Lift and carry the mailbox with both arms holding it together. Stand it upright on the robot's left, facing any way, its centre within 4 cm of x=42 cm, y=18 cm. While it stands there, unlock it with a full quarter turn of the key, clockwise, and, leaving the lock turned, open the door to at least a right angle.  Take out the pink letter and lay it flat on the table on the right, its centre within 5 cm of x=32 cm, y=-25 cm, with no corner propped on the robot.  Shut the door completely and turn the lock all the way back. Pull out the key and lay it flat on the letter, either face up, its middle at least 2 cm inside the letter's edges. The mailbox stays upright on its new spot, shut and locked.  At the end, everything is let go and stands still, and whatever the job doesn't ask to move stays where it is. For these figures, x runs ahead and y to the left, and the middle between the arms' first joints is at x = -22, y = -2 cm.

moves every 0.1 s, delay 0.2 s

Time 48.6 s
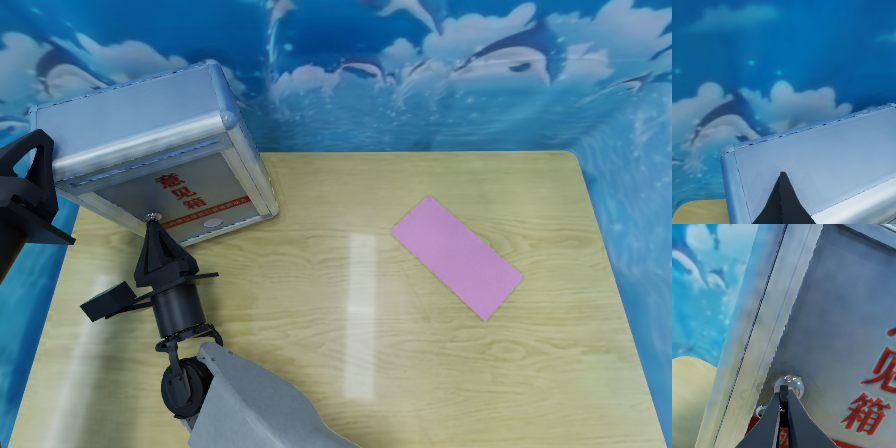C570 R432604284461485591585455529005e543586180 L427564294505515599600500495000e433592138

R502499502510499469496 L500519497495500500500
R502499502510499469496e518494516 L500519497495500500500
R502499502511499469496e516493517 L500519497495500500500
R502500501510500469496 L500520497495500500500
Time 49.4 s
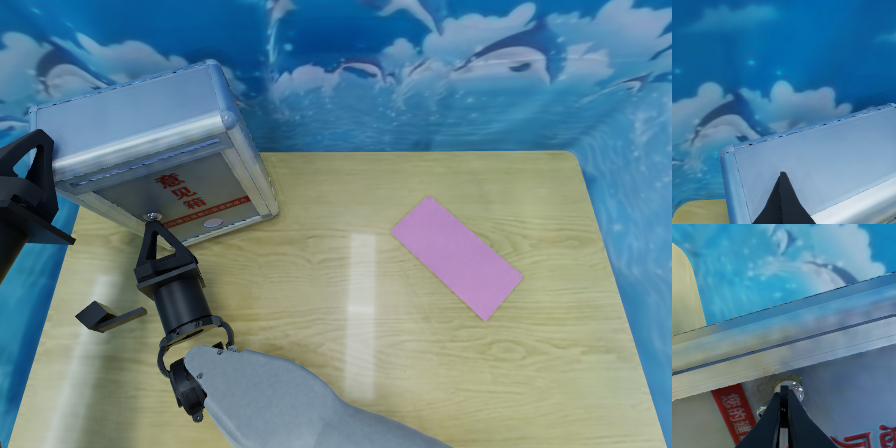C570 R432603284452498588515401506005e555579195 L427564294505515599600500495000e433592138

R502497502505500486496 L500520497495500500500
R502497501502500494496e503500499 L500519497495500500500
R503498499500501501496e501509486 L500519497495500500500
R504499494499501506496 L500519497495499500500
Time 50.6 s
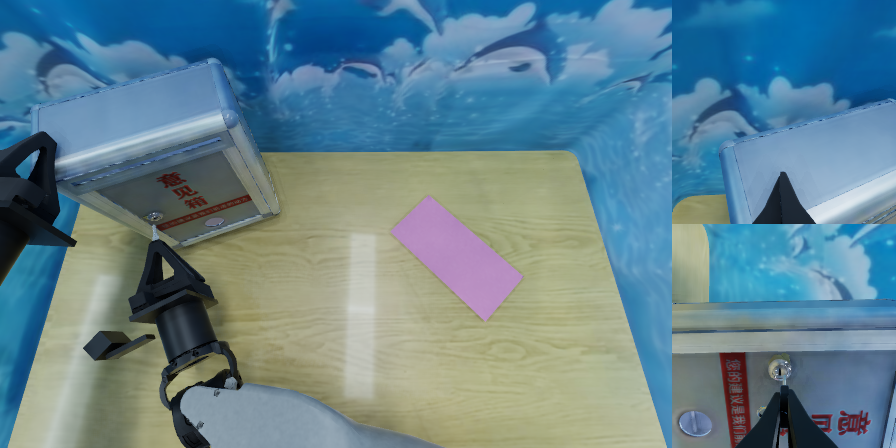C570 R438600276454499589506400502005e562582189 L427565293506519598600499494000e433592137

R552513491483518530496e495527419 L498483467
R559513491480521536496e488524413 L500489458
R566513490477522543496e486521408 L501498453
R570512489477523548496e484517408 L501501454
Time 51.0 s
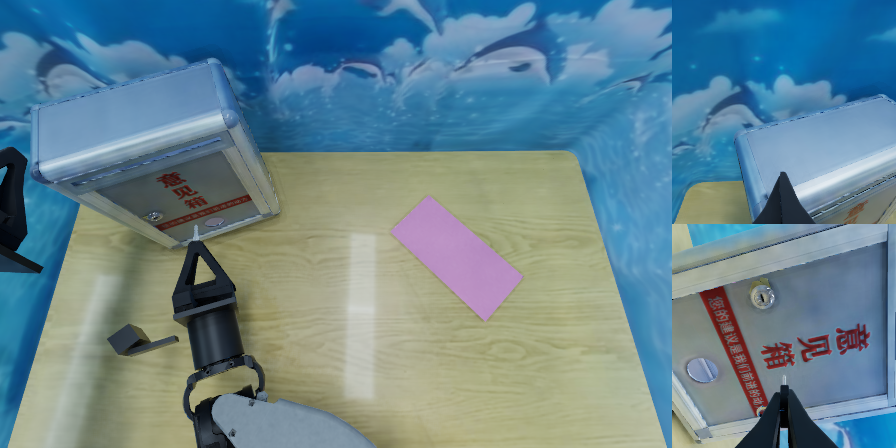C570 R453602276469502595531406512005e564587173 L426560282505521598600500495000e433590129

R559512490481519540496e487512425 L501498472
R562514488481518544496e487508424 L502496483
R546512487486513533496e496504447 L502494493e501498492
R546511485487512536496e497502447 L501493490
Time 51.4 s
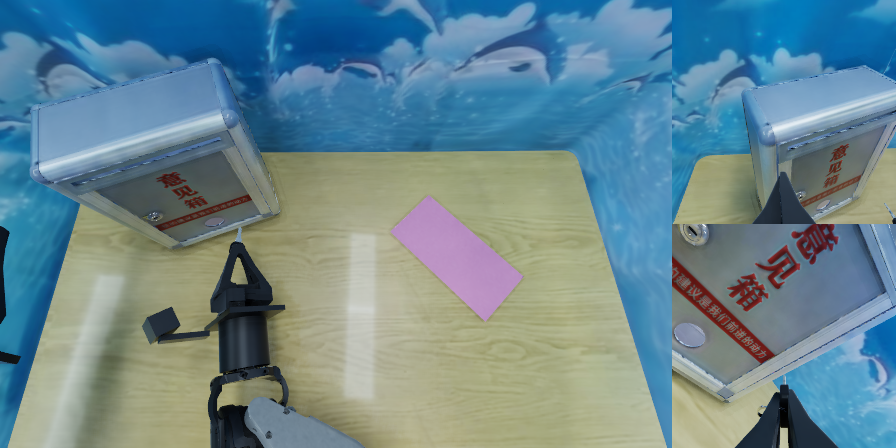C570 R468603276484511598566427519005e561591154 L426563269505523597600500495000e433588114

R524508487493506522496e503500472 L501492493e501498492
R521507488493505522496 L500495495
R510503493495502516496e505499489 L500494499e501500499
R527499496494507521496 L500494500
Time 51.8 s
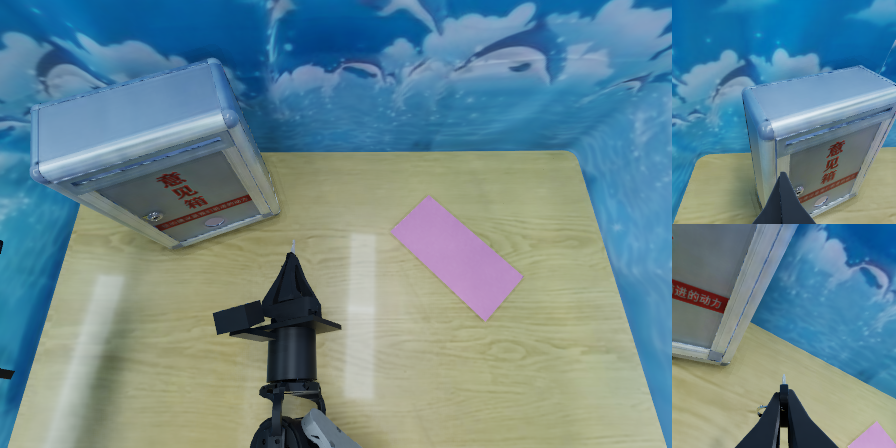C570 R480608272489521597590461519005e561592139 L426562267505522597600500495000e433587112

R529506490490507531496 L501493501
R543506490489511537496 L501493500
R540509488489510536496 L501496500
R537510489488510536496 L500497500
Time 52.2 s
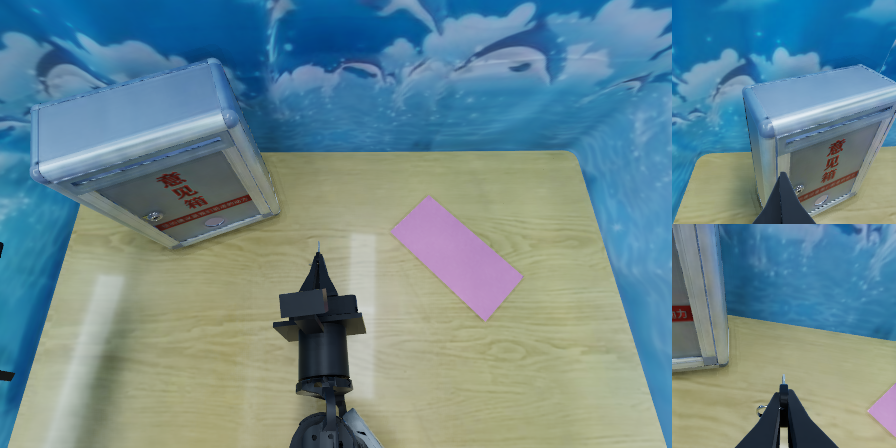C570 R497607273494529596600501506005e559591131 L426562267505522597600500495000e433587112

R542510497488513534496 L500498500
R546511503487515533496
R546513507486515533496
R546512510486515532496
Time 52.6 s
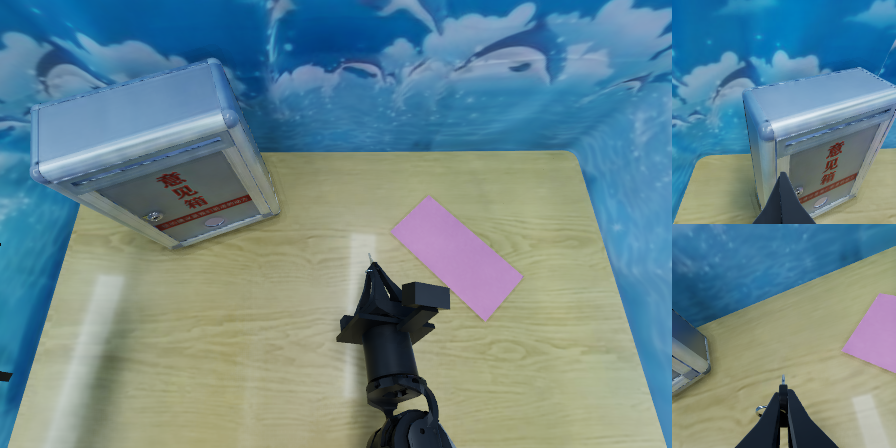C570 R515614271493544590586548483005e552590121 L426561267505521598600500495000e433587112

R546512512487516531496
R546513513486516532496e487503521
R543511514487515531496e499505527
R545512515488513529496
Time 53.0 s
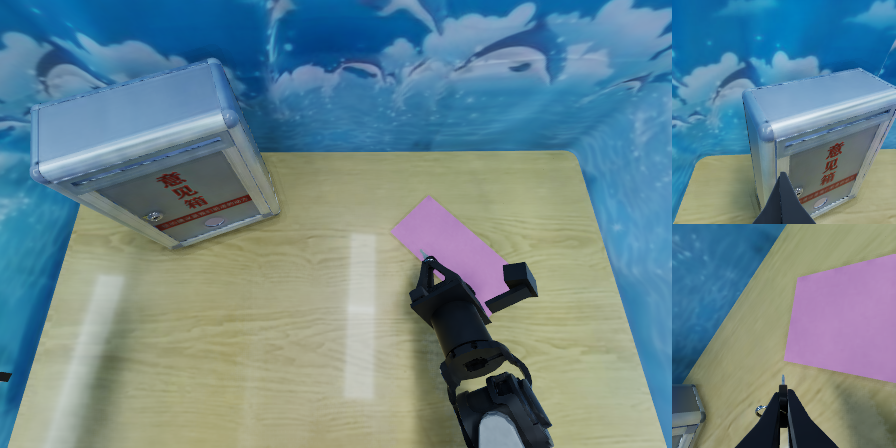C570 R535619276491558581549573453005e542590124 L426561267505521598600500495000e434587112

R541508513491512520496
R522504509494507514496e512503516
R495499506498501509496e515502505
R501500502
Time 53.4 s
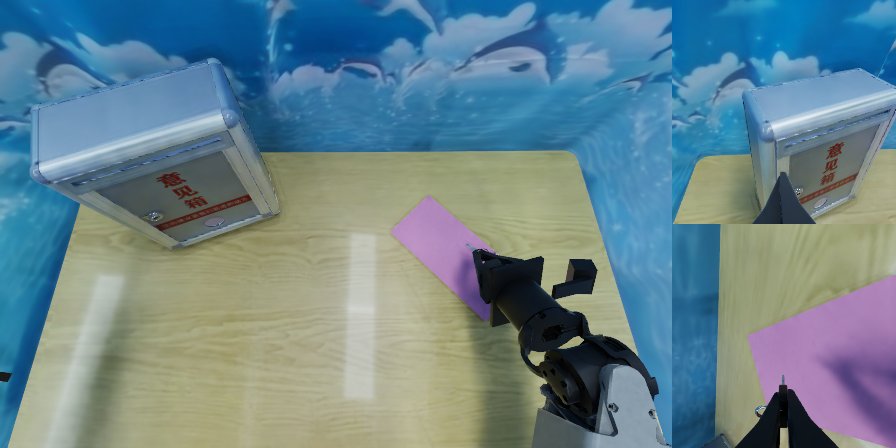C570 R550623281482565574516576437005e542591133 L426561267505521598600500495000e434587112

R508502499
hold
hold
hold
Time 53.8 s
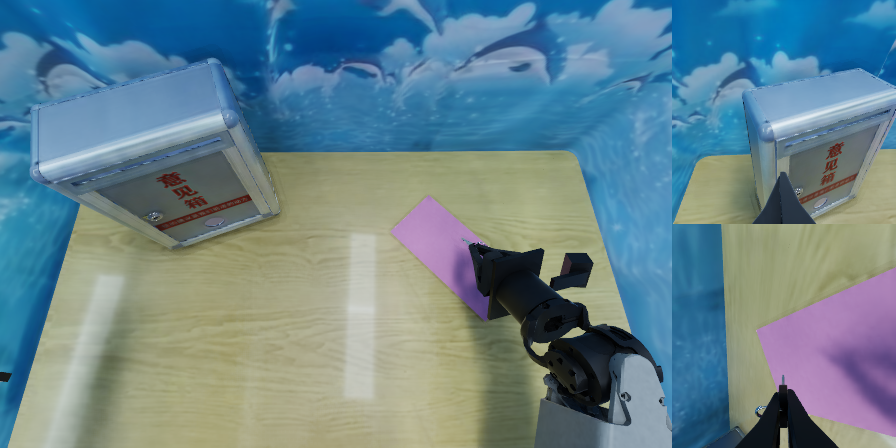C570 R551622282482565574516576437005e545592134 L426561267505521598600500495000e434587112

hold
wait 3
R498505500
R496510500
R494517500e515500496
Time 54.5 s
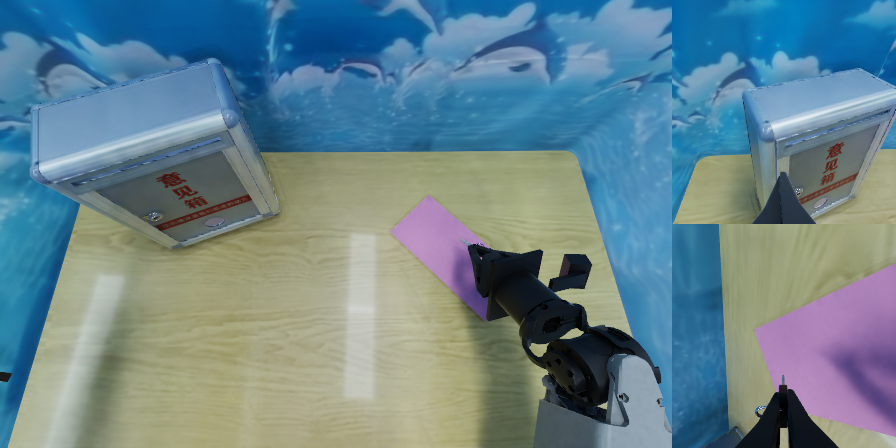C570 R551623281482565574516576437005e545592134 L426561267505521598600500495000e434587112

R493522500e519501496
R498520499
R507516499
R503508499500501499514
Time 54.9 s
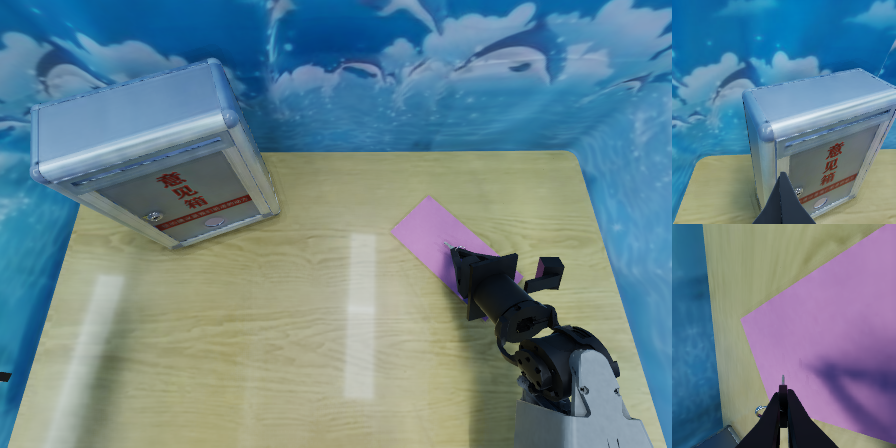C570 R547631281481565573515576437005e548592133 L426561267505521598600500495000e434587112

R502504499e513500497
R501502498501500500506e515500496
R502502497
R507503496
